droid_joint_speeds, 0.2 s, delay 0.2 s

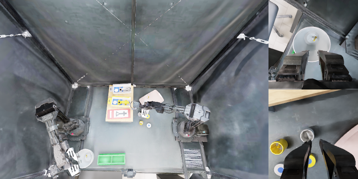R joints -23 7 27 6 37 -16, 147 -89 63, 6 31 -95, 98 -19 0, 13. L joints -62 -17 30 1 78 87, -226 350 173, 2 1 -100, 87 50 2, 19. Camera -164 1 1135, 44 -2 -90, 1 -100 3

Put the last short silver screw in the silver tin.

[-0.15, 0.06, -0.12, -0.02, 0.17, 0.51, 0.55, 0.00, 0.00, 0.00, 0.00, 0.00, 0.00, 0.68]
